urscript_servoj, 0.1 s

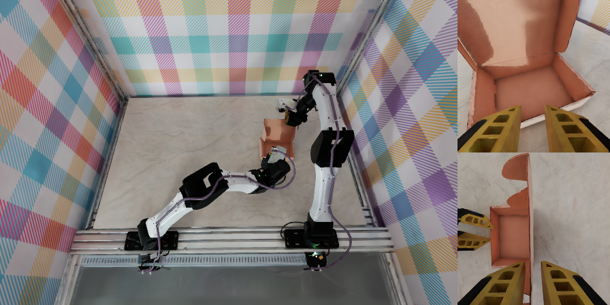R joints -1 132 137 -93 -24 -88, 448 -247 167, 2 40 -91, 100 -5 0, 15. L joints -66 140 93 15 -40 -21, 343 -206 50, 85 -33 -41, -37 -93 -1, 24. Camera -162 0 963, 50 0 -86, -1 -100 -1
servoj([-0.0162, 2.3105, 2.3871, -1.6198, -0.4111, -1.5339]) # right
rq_move(215) # right
servoj([-1.1536, 2.4402, 1.6278, 0.2623, -0.7000, -0.3727]) # left
rq_move(190) # left

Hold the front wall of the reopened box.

servoj([-0.0128, 2.3292, 2.4309, -1.6266, -0.4024, -1.5306]) # right
rq_move(172) # right
rq_move(187) # left
